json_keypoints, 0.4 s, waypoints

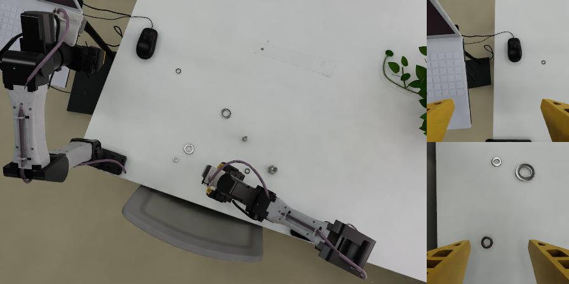R 61 -7 59, 8 61 -79, 99 -13 0, 62. L 273 443 315, 49 0 -87, 1 -100 0, 94. Camera 72 8 1246, 8 3 -100, 32 -95 0
{"right": {"points": [50.7, -79.3, 154.3, 20.2, -1.2, 59.2, 101.2, -12.0, 59.5]}, "left": {"points": [214.3, 443.0, 419.4, 273.7, 386.2, 314.9, 272.9, 500.2, 314.8]}}

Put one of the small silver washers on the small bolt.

{"right": {"points": [48.2, -80.3, 132.8, 18.8, -2.5, 37.3, 98.8, -14.8, 36.9]}}
